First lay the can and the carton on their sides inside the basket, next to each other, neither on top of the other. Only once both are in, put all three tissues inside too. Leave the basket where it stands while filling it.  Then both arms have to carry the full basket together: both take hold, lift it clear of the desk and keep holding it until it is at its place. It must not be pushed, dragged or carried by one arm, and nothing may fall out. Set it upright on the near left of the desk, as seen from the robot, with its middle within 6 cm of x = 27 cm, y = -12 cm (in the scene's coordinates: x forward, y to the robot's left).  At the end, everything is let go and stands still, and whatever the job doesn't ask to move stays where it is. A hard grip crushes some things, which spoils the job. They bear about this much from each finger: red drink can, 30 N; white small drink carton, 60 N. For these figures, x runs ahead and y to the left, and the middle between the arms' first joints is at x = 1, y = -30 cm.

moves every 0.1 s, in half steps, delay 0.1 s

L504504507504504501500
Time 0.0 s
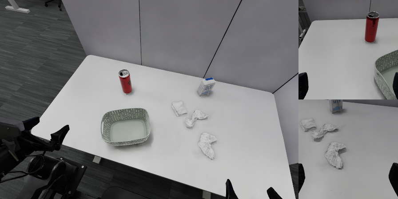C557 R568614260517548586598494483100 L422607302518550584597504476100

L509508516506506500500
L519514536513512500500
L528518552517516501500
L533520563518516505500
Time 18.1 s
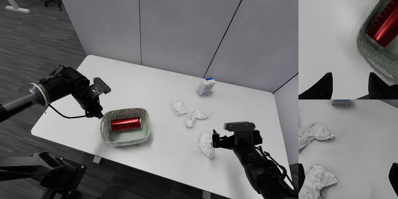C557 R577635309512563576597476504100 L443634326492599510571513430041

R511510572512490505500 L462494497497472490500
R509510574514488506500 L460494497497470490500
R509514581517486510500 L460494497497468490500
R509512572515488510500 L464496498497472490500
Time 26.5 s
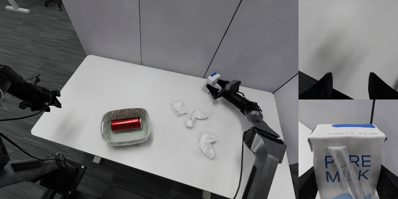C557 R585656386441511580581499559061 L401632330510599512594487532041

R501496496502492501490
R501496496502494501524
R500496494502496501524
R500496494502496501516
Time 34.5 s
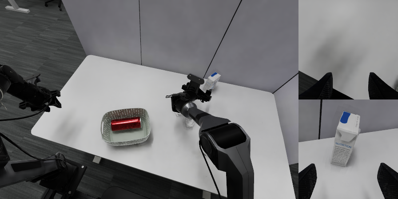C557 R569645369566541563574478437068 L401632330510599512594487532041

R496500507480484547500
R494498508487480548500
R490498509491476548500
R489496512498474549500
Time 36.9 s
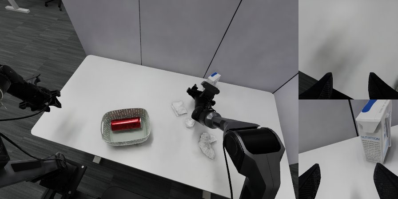C557 R566650371528536589589525462062 L401632330510599512594487532041

R523482502511540459500
R523482500509544460500
R524484497508546462500
R533488505506546469500
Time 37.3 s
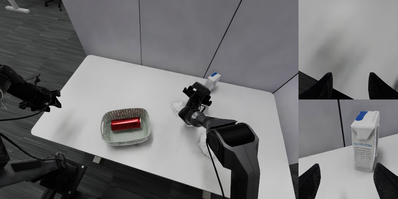C557 R567650372549524584585508447062 L401632330510599512594487532041

R543492510505544474500
R551496518505536480500
R554498522504530484500
R555498524504524486500
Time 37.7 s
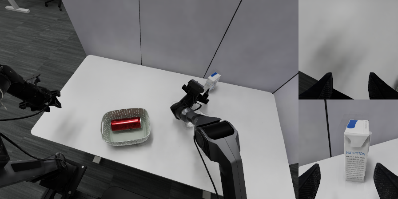C557 R571651376566515574575499434062 L401632330510599512594487532041

R559498524505522488500
R548494513504516491500
R543494510504516493500
R540494509507516494500
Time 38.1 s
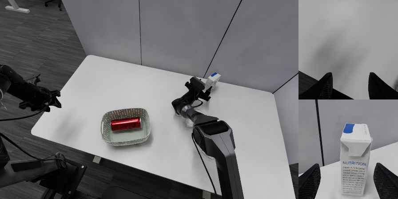C557 R577652381571511569570497429062 L401632330510599512594487532041

R539494512507516494500
R532494503505512494500
R532494501505512494500
R531494499505512494500
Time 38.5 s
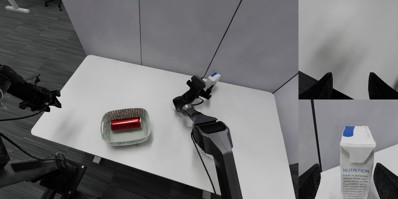C557 R579653384573509568568498427062 L401632330510599512594487532041

R530492502505512494500
R532492501505512494500
R532492503505512494500
R532492501505512496500
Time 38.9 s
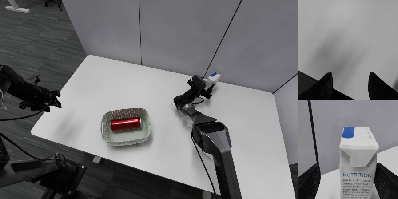C557 R581653386574507567567498426062 L401632330510599512594487532041

R526492497503512497491
R521492492503510497491
R518492491503510497482
R516492491501508498482
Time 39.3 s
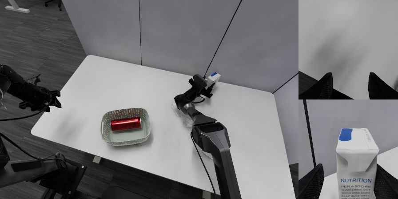C557 R583654387576506565565499424051 L401632330510599512594487532041

R514492492501508498482
R510494493501506498482
R508494493501504498482
R507494496501504498482
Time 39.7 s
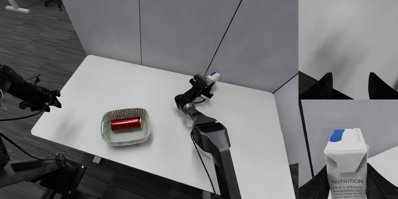C557 R584653387577505564564499423036 L401632330510599512594487532041

R505494496501504498491
R505494496501502498491
R504494499500502500491
R502496499
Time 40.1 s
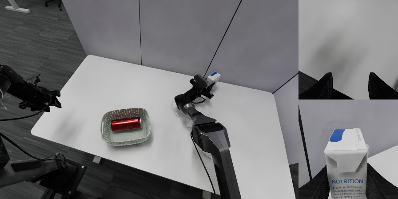C557 R585653386578505563563498422035 L401632330510599512594487532041

R502494499
R502496499
R500496500
R500496500
R501496502
R501496502
hold
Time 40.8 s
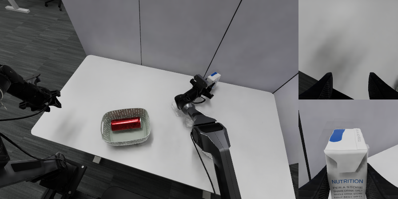C557 R585653386578505562562498422035 L401632330510599512594487532041

R501496502
R501496502
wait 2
R496492499498496499490
R493486498496492499490
R486468496489484499490
